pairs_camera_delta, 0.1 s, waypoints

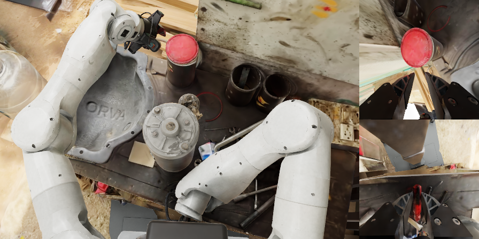R 39 273 991, 0 33 94, -92 -37 13, 16. L -65 -265 960, 41 -6 91, -64 69 33, 24. Camera 1060, 0 -32 -95

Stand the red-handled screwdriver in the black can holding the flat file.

R: position x=-3 y=-7 z=-18 rotation rx=-0.3 ry=-0.1 rz=-0.4 grip=-16 | L: position x=-1 y=+0 z=+0 rotation rx=+0.0 ry=+0.0 rz=+0.1 grip=+2
